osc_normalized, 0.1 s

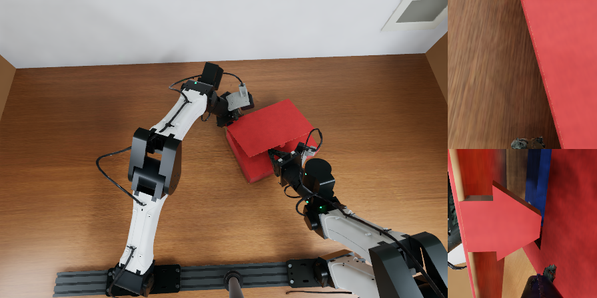R 328 -127 101, 81 45 -38, -34 -18 -92, 0. L 484 -47 38, 4 -66 -75, -99 -11 4, 0. Camera 68 20 797, 37 -1 -93, -4 -100 -1

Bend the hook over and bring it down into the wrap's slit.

[0.014, 0.007, 0.022, 0.000, 0.000, 0.000, 1.00, 0.000, 0.000, 0.000, 0.000, 0.000, 0.000, 1.00]
